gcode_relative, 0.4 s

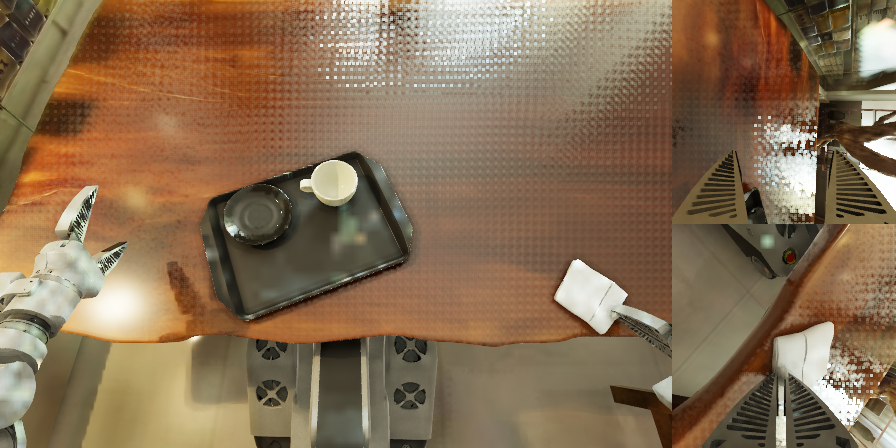R 355 -559 24, 64 14 -76, 54 61 57, 8. L 486 440 150, 88 8 -47, 47 5 88, 119. Camera 216 -1 753, 41 2 -91, 2 -100 -1

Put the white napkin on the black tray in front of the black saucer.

T1 G91 G1 X2.8 Y4.3 Z11.1 A0.9 B-0.9 C0.1 S0.0
T2 G91 G1 X0.0 Y0.0 Z0.0 A0.0 B0.0 C0.0 S119.6
